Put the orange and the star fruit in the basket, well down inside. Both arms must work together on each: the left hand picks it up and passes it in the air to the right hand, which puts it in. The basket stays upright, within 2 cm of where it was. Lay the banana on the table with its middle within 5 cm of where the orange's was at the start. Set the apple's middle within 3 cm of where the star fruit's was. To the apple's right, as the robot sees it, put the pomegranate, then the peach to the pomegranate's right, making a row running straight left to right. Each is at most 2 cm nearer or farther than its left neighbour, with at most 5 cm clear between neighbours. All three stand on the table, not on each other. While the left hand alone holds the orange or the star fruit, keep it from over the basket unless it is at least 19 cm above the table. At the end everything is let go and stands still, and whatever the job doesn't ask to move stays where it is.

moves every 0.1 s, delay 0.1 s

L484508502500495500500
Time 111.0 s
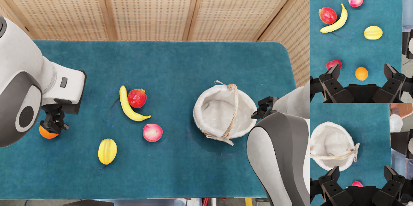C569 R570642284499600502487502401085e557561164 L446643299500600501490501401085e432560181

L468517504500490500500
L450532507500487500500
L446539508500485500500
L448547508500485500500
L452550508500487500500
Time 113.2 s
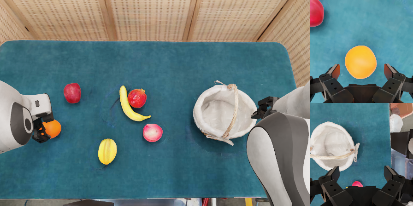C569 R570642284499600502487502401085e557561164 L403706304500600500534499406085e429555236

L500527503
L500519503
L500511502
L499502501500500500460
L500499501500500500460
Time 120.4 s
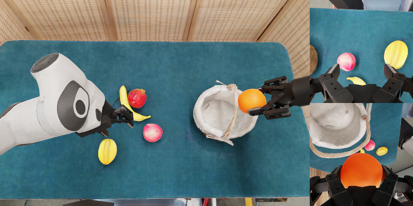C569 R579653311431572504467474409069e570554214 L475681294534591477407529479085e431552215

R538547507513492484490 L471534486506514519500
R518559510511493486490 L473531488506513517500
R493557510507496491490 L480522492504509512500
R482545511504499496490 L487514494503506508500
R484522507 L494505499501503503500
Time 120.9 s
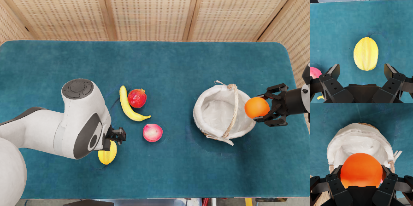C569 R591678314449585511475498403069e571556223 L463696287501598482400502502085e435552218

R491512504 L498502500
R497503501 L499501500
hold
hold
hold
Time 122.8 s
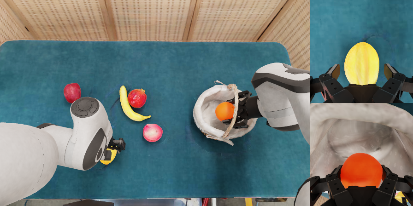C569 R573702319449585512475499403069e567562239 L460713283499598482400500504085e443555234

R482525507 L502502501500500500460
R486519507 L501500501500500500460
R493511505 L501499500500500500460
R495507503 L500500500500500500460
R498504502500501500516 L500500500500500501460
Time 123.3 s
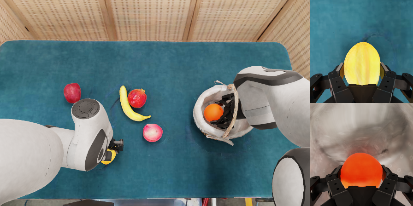C569 R565712321449585513475499403069e566567247 L461714283500598483400500504063e444555236

R499501502500501500516 L500501499500500501460
R500501501500500500516 L500501499500500501460
R499500500500500501510 L500501499500500500460
hold
hold
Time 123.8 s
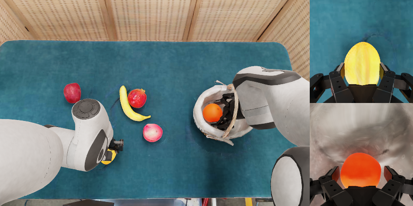C569 R565712321449585513474500403085e565567247 L461714283499599483400500504062e444555236

hold
hold
R506492499 L501488500499499500490
R513483497 L503475501499498499490
R523469494 L514459506496489496490
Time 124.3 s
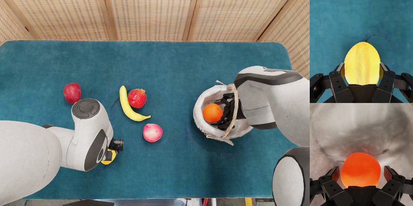C569 R566711321449585513474500403085e566566245 L461712283500598482400500503062e443555234

R528462491 L522454510493482494490
R530459490 L529461513491480493490
R530459490 L530468514491478493490
R532452489498500500500 L530474512492478493490
R534445489497501500500 L530473513492478492490
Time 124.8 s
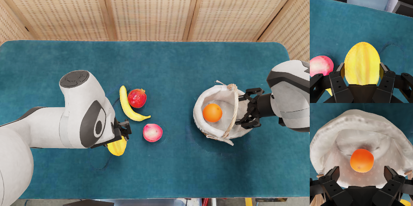C569 R582690317449585514474500403085e569559231 L474692289519595474406510467062e436552221

R515441489490508503500 L531472513492478492490
R494443489484514506500 L530472513492478492490
R473455493481515507492 L530473513492478493490
R468463496481517507492 L530472513492478492490
R463472496481517507494 L530472514492478492490
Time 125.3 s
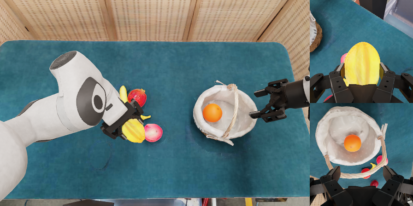C569 R583664313444582507458479411082e569554215 L488680295541587474427514433062e435552220

R461473496482517507500 L530472513492478492490
R460472497482517507500 L530473513492479493490
R460473497482517507500 L530473513492479493490
R459474498482517507500 L530473514492478493490
R459474498482517507500 L531473513492477492490
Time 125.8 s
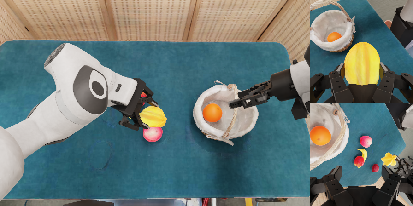C569 R560648311433574499438443446076e566553207 L504664304564576485467509406062e434552218

R460475497482517507500 L528476512493480493490
R460475497482518507500 L525478511494482494490
R461482497483517507500 L517485508496488496490
R462489497484516507500 L511490505498493498490
R475506498489510504500 L504496502499497499490
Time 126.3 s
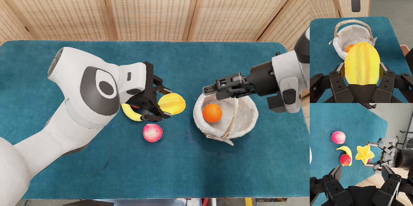C569 R539636309423564499437423489076e564552201 L516654309574567499498501400062e434552215

R486516499494506502500 L502497501
R496512500497503501500 L501499499
R499504501
R500498502
hold
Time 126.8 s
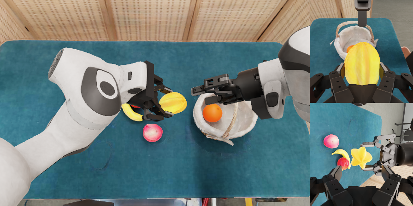C569 R534640309421561500439421500076e564552201 L517653309574567500500500400062e434552214

L501498500
hold
hold
hold
hold
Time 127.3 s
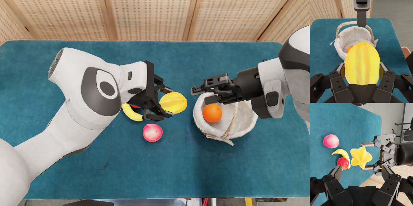C569 R534639309421561500439421500076e564552201 L517653309574567500500500400062e434552214

hold
R491508500
R482515499
R471523500
R469525500
R472522501
R475520501
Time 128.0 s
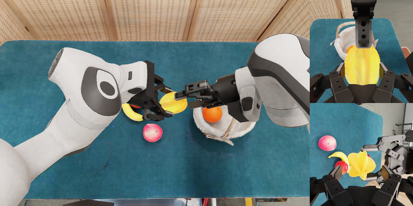C569 R522649308421561499439421500076e562552204 L517653309574567500500500400062e434552214

R484513501
R490508500
R498502500501500500460
R500500501501500500460
R501500501501500500460
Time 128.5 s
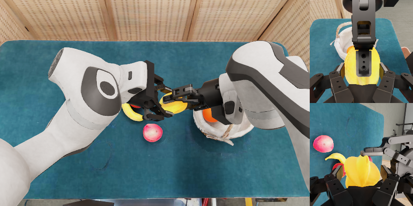C569 R516654308421561500439421500068e561552207 L517653309574567500500500400062e434552214

R501500500500500500460
R501501500500501500460
R501501500500501500460
R501501500500501500460
R501501500500501500460
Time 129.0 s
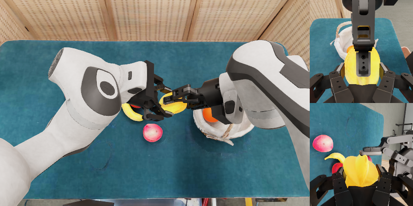C569 R516653309421561500439421500054e561552207 L517653310574567500500500400062e434552214

hold
hold
L500499500500500500523
L500499500500500500523
L499499500500500500523
L498500500500500500516
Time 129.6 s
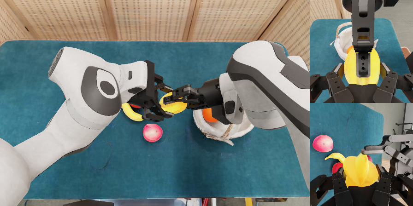C569 R516653309421561500439421500054e561552206 L517652310574567500500500400069e434552214

R510491500 L489496500500500501507
R520483500 L480488500
R542474499503494498490 L461482503501503502500
R554472499506489496490 L449483505502507504500
R556480502509483494490 L443504513503513507500
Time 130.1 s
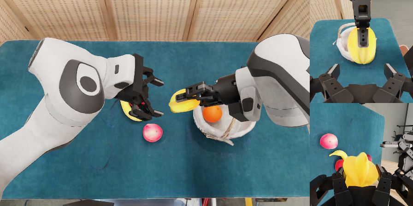C569 R528646309422563499437422494054e563552204 L507646310573568499496502400085e430553210

R549489502512480493490 L446520518506519510500
R540499504512479492490 L450536522506521511500
R539500503512479492490 L453534523507521511500
R538501502512479492490 L452532521507521510500
R536502503512479492490 L452532520507521511500
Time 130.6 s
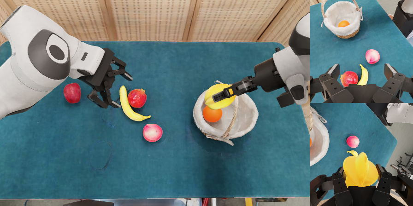C569 R552642311434574488438437454054e565553209 L480657319557581485461510408085e433553222

R534504503512479492490 L452534521507521511500
R533504503512479493490 L453534522507521510500
R533505503512479493490 L452534521507521510500
R532506503512480492490 L451534521507521511500
R531509504513480492490 L452533521508521511500
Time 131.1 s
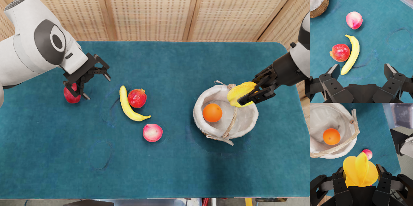C569 R569644313451586485456460419054e566553213 L455673330533592479427511433085e438556239

R530510504513480492490 L452533521507521510500
R530514503513480492490 L451534521507521510500
R529516502513480492490 L451534521507521511500
R527522503513480492490 L456531520507519510500
R526526503513480492490 L459529517506517509500
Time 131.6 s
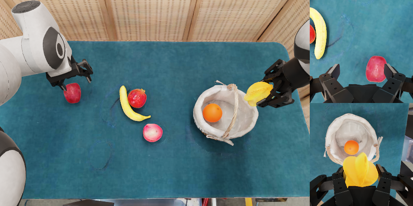C569 R584651316469595492488487402054e567553213 L431689341507598484406501467085e440561252

R520540504512480493490 L470521512505512506500
R516552505512481493490 L480514507503508504500
R507554505508488495490 L492506502501504502500
R498547504505494497490 L496504500
R494526504502497500490 L498503500
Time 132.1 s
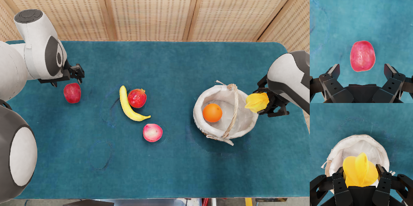C569 R592674318480598502518506402054e567554218 L420696345497599490402495483085e440564258

R496515503 L498503500
R500504501 L498503500
L498503499
L498503499
L498502500
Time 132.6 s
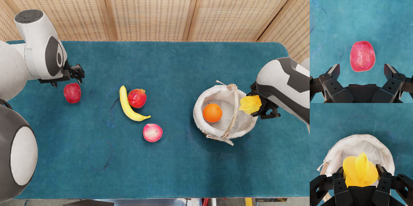C569 R590680318480598503519507402054e567555222 L420697345497599490402495483085e440564258

L498501500
L498502500
L498502500
L498502499
L498501500
L498501500
L499501500
L499502499
L499502499
L499502499
L498502499
L499502499
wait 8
R496514500 L499510498
R492527501 L499520496
R488540502 L499530495
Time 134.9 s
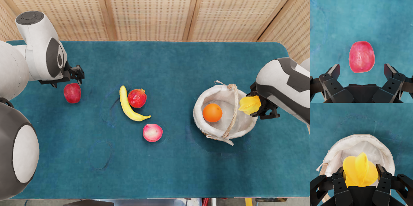C569 R590683318480598503519507402054e567556224 L420699345496599490402494483085e440565259

R488541504 L500531497
R489538504 L500528498
R490537503 L500526498
R491531503 L501518499
R493524503 L501510500
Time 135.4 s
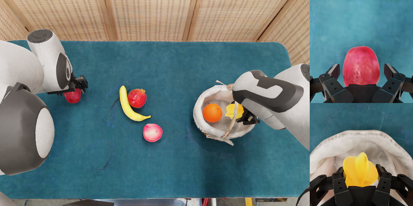C569 R584703319480598502519506402054e567561237 L419714342496599489402494483085e441570267

R496513502 L501501501500500499460
R497508502 L501498501500500499460
R499504501500500499519 L501498501500500499460
R499501501500500499519 L502499500500500499460
R500501501500500499519 L502499500500500499460
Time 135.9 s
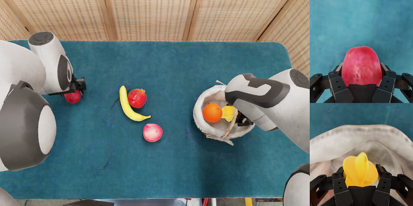C569 R582708320480598503519507402057e566564242 L419716343496599490402494483063e441571268

R500501500500500500512 L501500500500500499460
L501500500500501499460
L501500500500501499460
L501500500
L502500500
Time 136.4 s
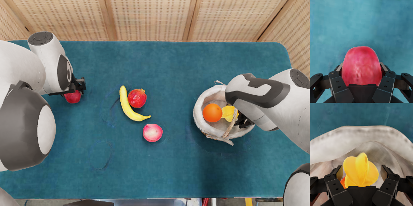C569 R582708320480598503519507402073e566563241 L419716343496599490402495483062e441571267

L502500500
L501500500
L501500499
R502490500 L502488498
R505480499 L504476496
R510464497 L515469478
R512456495 L525472460
R513453494 L534487447
R512453494 L534494447
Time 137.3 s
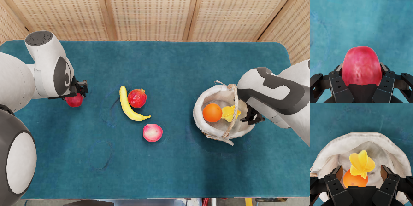C569 R586694320480598504519508402073e567559231 L427705332497599490401495484062e440563254

R514447495499500499512 L532499447
R515440495499500499512 L534498447
R497439499499499500509 L534497448
R478444503498497500500 L534497448
R454464509498495500500 L534499448
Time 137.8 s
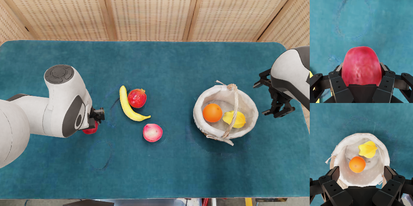C569 R589664319480598503521508403085e566554214 L445704305497599490401495484062e438555235

R443478512498495499500 L534501448
R439494513498495500500 L528513458
R439498514498495500500 L523523467
R440504515498495500500 L512526484
R440508515498495500500 L505523495
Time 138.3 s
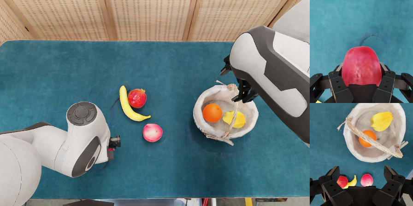C569 R559656326480598498531505405085e562554214 L459710282497599490401495484062e438553227

R440515514498495500500 L500513503
R443519515499496500500 L500507501
R445526515499496499500 L501501500500500500523
R445528514499495499500 L501500500500500500523
R447532514498496500500 L501500500500500500523
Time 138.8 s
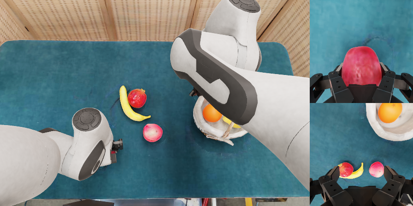C569 R527666333481598494541502409085e556557228 L459715282497599490402495483066e443555235

R450533514499496500500 L501500500500500500516
R451536514499496500500 L501500500500500500507
R449536513499496499500
R456538511499497499500
R464539509499497499500
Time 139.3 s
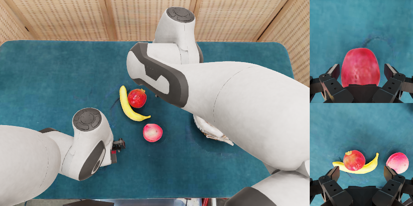C569 R502684338481598490548501412085e548566244 L460715282497599490402495483085e443555235

R481532504
R490523502
R498508500
hold
R501498500
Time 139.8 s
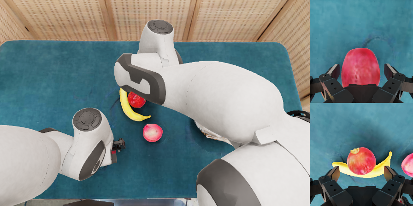C569 R491698340481598489550499413085e543575254 L460715282497599490402495483085e443555235

R501498499
hold
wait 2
R498509498 L500489501
R495519497 L500479502
R492530497 L494460505
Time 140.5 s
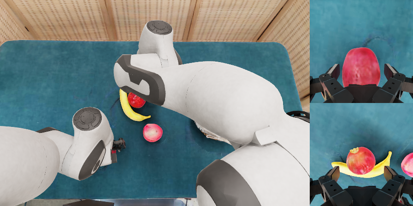C569 R491700339482598489550499413085e542575254 L460713283497599490402495483085e441555232

R491533497 L487452507
R493529498 L472451511
R495526499 L462456514
R497517500 L456465515
R497511501 L459470514
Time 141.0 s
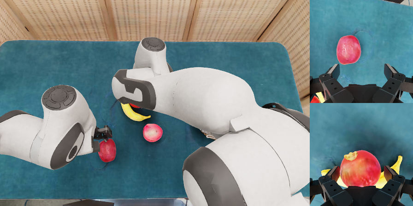C569 R487715337482598489550499413085e539582259 L449690288497599490402495483085e428553206

R498502502501500500460 L470480509
R499499502500500500460 L479486506
R501500501500500500460 L491494502
R501501500500500500460 L496497500
R501501501500500500460 L498500499
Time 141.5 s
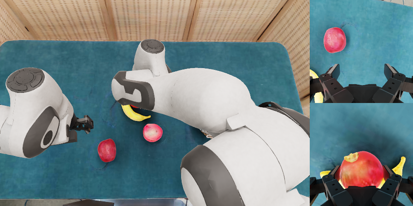C569 R487716338482598489550499413077e539583260 L438682292497599490402495483085e426555200

R500500501500500500460 L498500499
hold
hold
hold
hold
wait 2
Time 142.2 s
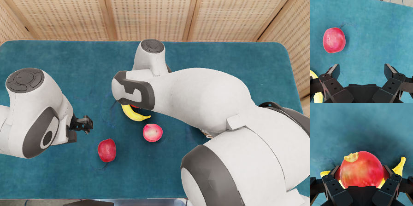C569 R487716338482598489550500413077e539583260 L437682292497599490402495483085e426555199

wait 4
R504488502
R508475504
R510457488
R509449471
R501459446
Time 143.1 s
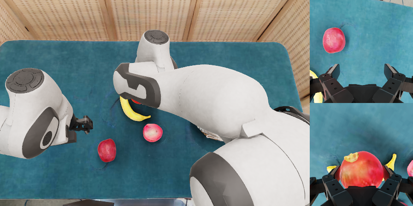C569 R490704336482598489550499413077e541576254 L437682292497599490402495483085e425555199

R496471436
R493490429
R494499430
R495513433
R495523437
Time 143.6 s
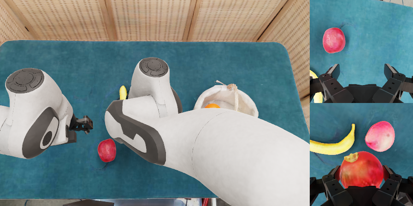C569 R488694303482598488550499414077e545561233 L437682292497599490402495483085e425555199

R495535448
R496540457
R498535479
R499529494
R500516503
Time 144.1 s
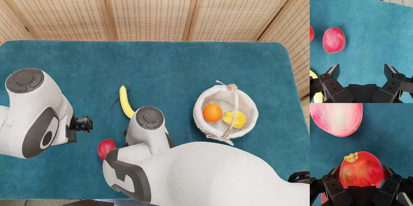C569 R486712281482598489550499413077e541561232 L437682292497599490402495483085e425555199

R500510501
R500502500501500500514
R500500500501500500508
R500499499500500500508
hold
